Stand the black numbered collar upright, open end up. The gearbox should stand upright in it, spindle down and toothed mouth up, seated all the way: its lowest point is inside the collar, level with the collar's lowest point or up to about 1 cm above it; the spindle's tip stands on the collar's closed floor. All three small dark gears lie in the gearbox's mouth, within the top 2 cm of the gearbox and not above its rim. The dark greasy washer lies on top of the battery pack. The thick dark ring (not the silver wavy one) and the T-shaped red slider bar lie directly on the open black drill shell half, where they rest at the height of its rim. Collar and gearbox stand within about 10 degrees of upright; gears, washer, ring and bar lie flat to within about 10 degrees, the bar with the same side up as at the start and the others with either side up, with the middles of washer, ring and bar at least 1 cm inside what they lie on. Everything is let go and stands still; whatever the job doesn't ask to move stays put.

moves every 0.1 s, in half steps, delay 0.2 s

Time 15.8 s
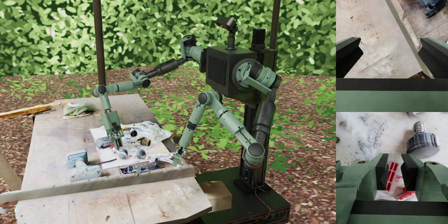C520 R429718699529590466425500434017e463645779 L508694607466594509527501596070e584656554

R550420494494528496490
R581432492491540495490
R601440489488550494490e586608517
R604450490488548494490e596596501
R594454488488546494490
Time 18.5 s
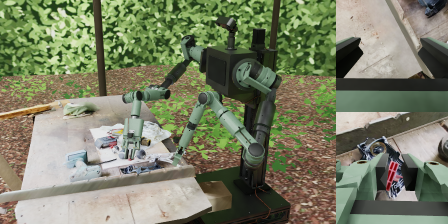C520 R450705633489574434402501518017e494657757 L508694607466594509527501596070e584656554

R499530489
R500518496
R499510498
R499502498501500502518
R500500500501500502518
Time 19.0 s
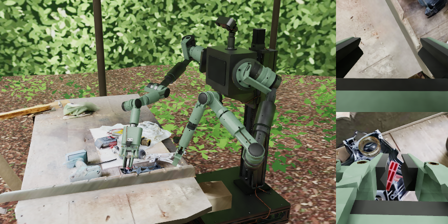C520 R448713629488574434402501519017e493653754 L508694607466594509527501596070e584656554

R502500499500500500516
R502500499500500500505
hold
hold
hold
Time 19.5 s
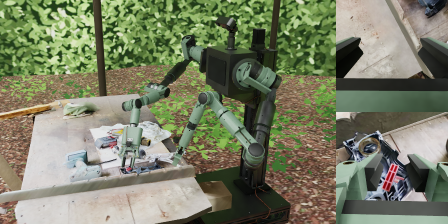C520 R448713629488574434402500519032e494654754 L508694607466594509527501596070e584656554

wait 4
R499490503
R501478502
R506468517500504500505
R510464535500506500505
R520472564498512501511
R529488593498520501510
R537502609496522502516e532596589
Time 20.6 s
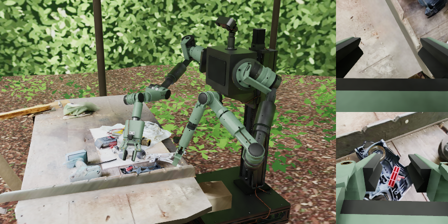C520 R450704633485573434403500522036e496659758 L508694607466594509527501596070e584656554

R538504617496524502512e527588598
R537510620498522501516
R538510615496522502511
R531522592498518501512
R523528571501514502508e511534565
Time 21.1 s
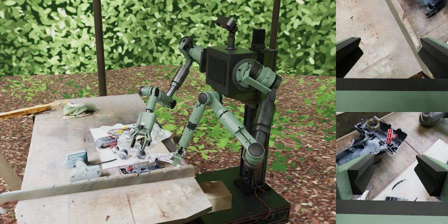C520 R459703661470571436409501542055e505680779 L508694607466594509527501596070e584656554

R514526542500508500506e488518550
R505522520501502502500
R501510506
hold
hold
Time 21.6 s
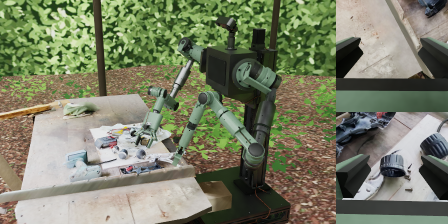C520 R463709675464570439414500551063e509688791 L508694607466594509527501596070e584656554

hold
R497514495
R496530491
R495544489500498500500
R493550486e479500517
R495536489e474496515
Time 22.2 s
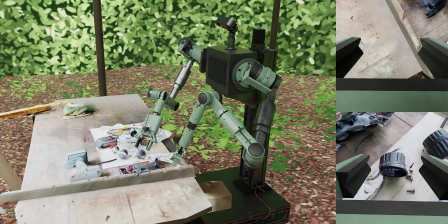C520 R463712673464570438414500550063e509688792 L508694607466594509527501596070e584656554

R496522497
R499508498500498500477
R500502500500498500477
R499498498500500500482
R500500500500500500492
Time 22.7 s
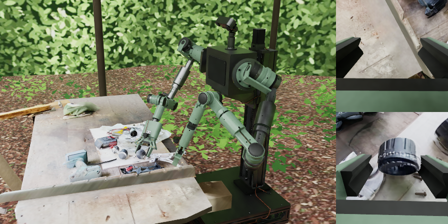C520 R463720672465570438413501550054e507688794 L508694607466594509527501596070e584656554

R500502500500500500492
R500502500500500500492
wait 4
R500484500503504492490
R500466500505508487490
R504444503509518473490
R509428505515526462490
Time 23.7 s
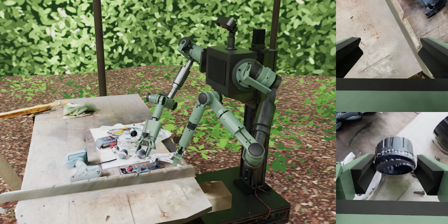C520 R462718672466573440414503551049e506686791 L508694607466594509527501596070e584656554

R520446510517534452490e455434411
R530476521520538444490e456434428
R534494528522538440490
R538500528522540439490
R542502527522540439490
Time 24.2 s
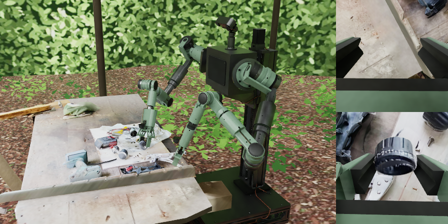C520 R467708677487591460440525576049e498673772 L508694607466594509527501596070e584656554

R541502529523542438490e468452471
R541500529523542438490e463458482
R537502531522540439490
R536504529522540439490
R538502528523542438490
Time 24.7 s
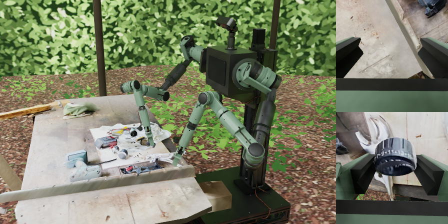C520 R478709685530593477492526596049e492661763 L508694607466594509527501596070e584656554

R534508526521538443490
R529516524519532451490
R519536516510520471490
R507552505503510488490
R504548503502504495490
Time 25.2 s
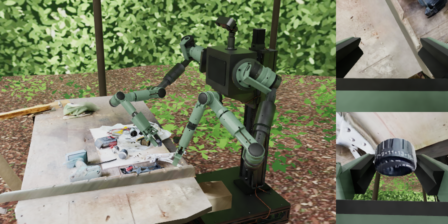C520 R487711691564574477532502595049e487658764 L508694607466594509527501596070e584656554

R501536502
R498522501
R500510500
R500504500500500500514
R499502498500500500514
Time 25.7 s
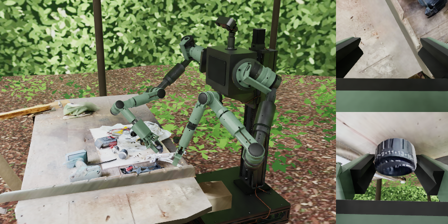C520 R488721692567571476535500594049e486659766 L508694607466594509527501596070e584656554

R497500499500500500512
R500500500500500500506
hold
hold
hold
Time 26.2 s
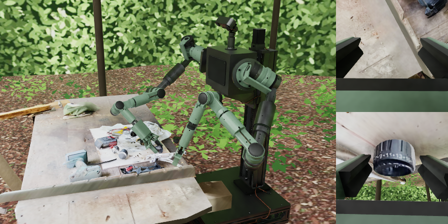C520 R488721692567571476535499594061e486659766 L508694607466594509527501596070e583657556

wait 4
R495492503 L494502516501500502500
R488484503 L487504533502502504500
R483460506 L474506570503502507500
R481438507 L464508600505502511500
R476428516499492512500 L458510625507504514500e454596658
R472426525500484522500 L453512633507504514500e466556618
R459440544500470538500 L451512634507504514495e472528585
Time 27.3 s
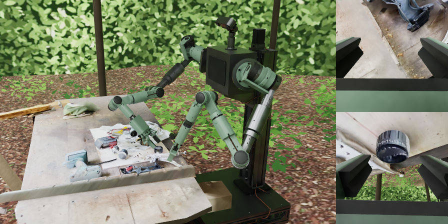C520 R485712694566572477534500594061e484657766 L501696622460591511528500596070e574674577

R444454560500460551500 L451512630504506513495
R437462568502454559500 L451510630504504513494
R433466572501452562500 L451510630507504514500
R430470576499450558500 L451510630507504514500
R429472578500448555500 L453510629505504515500e488512581
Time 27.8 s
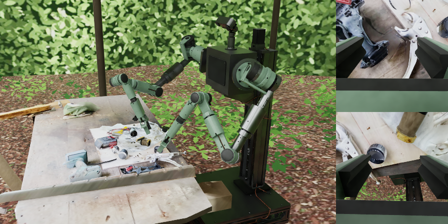C520 R471698707535593494499507600061e481656767 L488700656450585517531500595064e567683602

R423480586499444540500 L453510629505504515495e484506574
R420488592499438525500 L451510630506504513495
R414496599497436512500 L452510627506506513494
R411500601497432504500 L452510627505504515500
R411500601489434505500 L463522602503504512500e472486529
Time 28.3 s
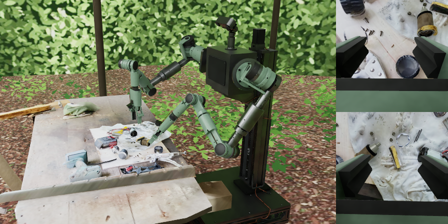C520 R451692729500600499444501583061e471658784 L476703689440577523535499594058e563685620

R415498596482438509500 L472532580503504507500e470482508
R420500592468440513500 L480530541
R423500588456442514500 L492526515
R430502585456448514496 L498514505e487492482
R439502576460454513500 L501504502e477486475
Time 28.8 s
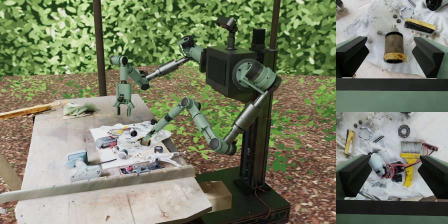C520 R429692753497598479406504533061e461659818 L467710709435572526537499593057e558683627

R459502553470470508500e527508580
R473502537481484502500
R489502514492492502500
Le490494489
Le489492487
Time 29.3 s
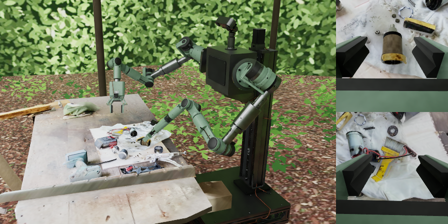C520 R418693767500588453400501501057e467662845 L467711710435571526537499593057e556681625

hold
hold
hold
L495514504501500502500
L493526508
L489538510
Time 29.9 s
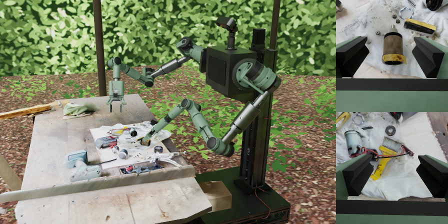C520 R417692768500588452400500501057e467662846 L467711710435571527537499593057e555680624

L487548511501502502500e491494486
L490534507e485488483
L493518499
L496506500500500500468
L498502501500500500468
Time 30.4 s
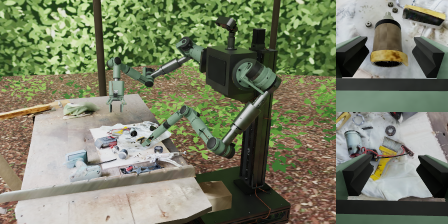C520 R417692768500588452400500501057e467662846 L465720713435570528538499593057e555680622

L500500500500500500478
L500498500500500500488
L500500500500500500488
L500500500500500500488
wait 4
L500488500500498496490
L500476500501496493490
L500448500503490488490
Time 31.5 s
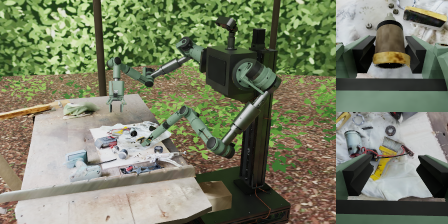C520 R417692768500588452400500501057e467662846 L465720713435571528538498593038e553679623

L500426500507486481490
L502420499510482475490e430444525
L508426494511476468490e423434524
L515450484514470455490
L522474481517464447490
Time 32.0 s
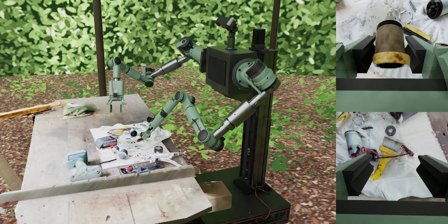C520 R417692768500588452400500501057e467662846 L466706711445580524523488596038e543671628

L531492476519460442490
L534498475522458440490e462456494
L535504472522458439490e461456474
L529502468520458439490
L533502471522458439490
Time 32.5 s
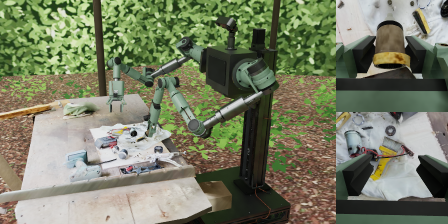C520 R417692768500588452400500501057e467662846 L473702706483595526476470593038e532660633

L533502471522458439490
L534502473522456439490e490488460
L533502471522456439490e495494452
L526506472520464448490
L523510478517470456490
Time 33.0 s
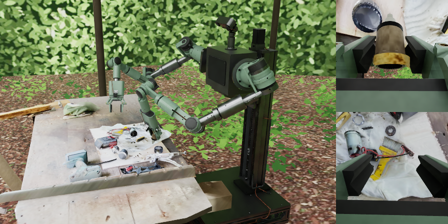C520 R417692768500588452400500501057e467662846 L482703698523586545428484567038e528656627

L516510488509480473490
L508510494505490487490
L503506496504496494490e499498485
Le498494487
hold
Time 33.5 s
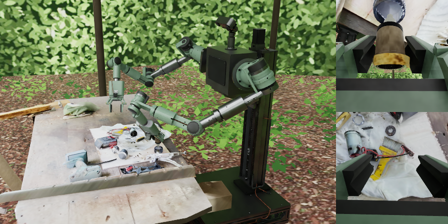C520 R417692768500588452400500501057e467662846 L486705693534573559413500550037e529658622

hold
hold
hold
hold
L501510502
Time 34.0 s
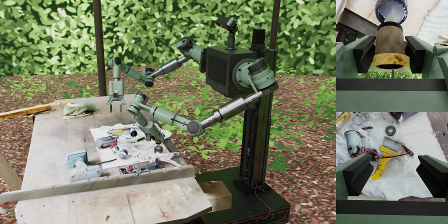C520 R417692768500588452400500501057e467662846 L486705693535572560413500550037e529657620

L500522504498502501490
L499530503
L501532502
L501522502
L501512502e500496487
L500504500501500502521e498494486
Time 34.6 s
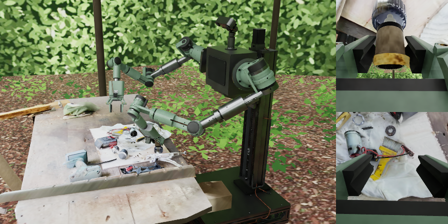C520 R417692768500588452400500501057e467662846 L486711693534573559414500550037e530658621

L499502498500500500521
L500502500500500500518
L500500500500500500505
hold
hold
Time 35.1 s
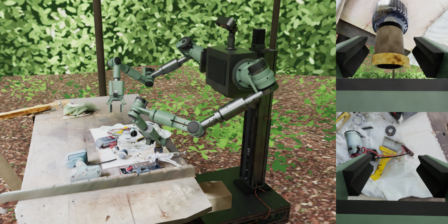C520 R417692768500588452400500501057e467662846 L486712694535573559414500551057e530657620

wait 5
R502506486506502499500 L497494495
R502512472514506498500 L492488488
R505524440527514496500 L488472479
R506536415538520495500 L483458470
R510544395544522494491 L484446461498496501500
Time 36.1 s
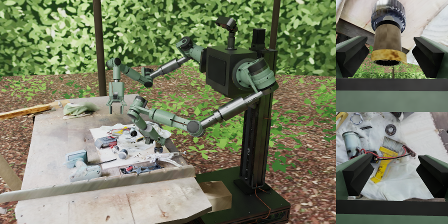C520 R417695764499592460400502506057e465661839 L485710693534573559414500550057e529656619

R510548391548524495491 L488440457496494502500
R508552410538518495491 L497448435491486504500
R506556435527512496500 L504458416485476505500
R504552467515506499500e521502432 L512476392480468505507
R504542485e523516469 L514486378478464506507
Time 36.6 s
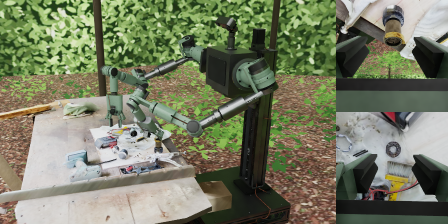C520 R419708740500600495403501526046e459654803 L483696680528576558410500543057e529653609

R504528494 L515490371477464507510
R500516500 L516488372477464507506
R500506500 L515490384478466506507
L514490396480470505505
L509494427486480502500
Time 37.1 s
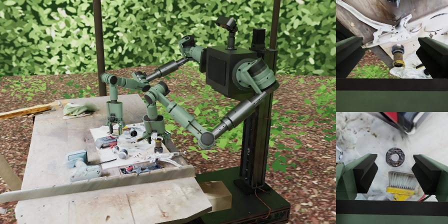C520 R420716737500600500404500528046e462656796 L486691649506588548401501511067e541658588

Re508504489 L504496454492488502500
Re508504489 L501498479496494502500
L502500495
hold
hold
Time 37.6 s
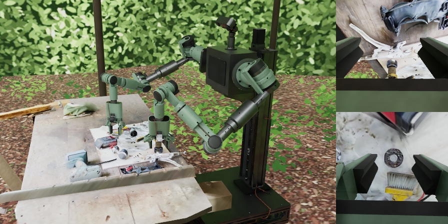C520 R419716737500600500404500527046e463656795 L488690635498592540400499498069e547658580

hold
hold
hold
hold
R501510502502502499500
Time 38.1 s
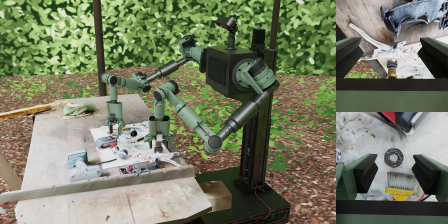C520 R419716737500600500404500528046e463657795 L488690635498592540400499498069e547658580

R499518503
R501526502
R501532502
R501524502
R501512502
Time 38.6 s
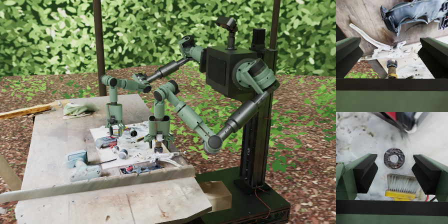C520 R419720737500600500404500529046e464658795 L488690635498592540400499498069e547658580

R500504500500500500474
R500502500500500500474e507504492
R500500500500500500481e507504492
hold
hold
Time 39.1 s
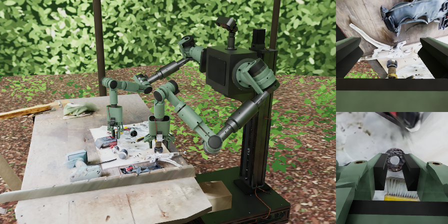C520 R419722738500600500404500529019e465659795 L488690635498592540400499498069e547658580

hold
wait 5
R500500500500500500525
R500502500500500500525
R500500500500500500520
R500500500500500500505
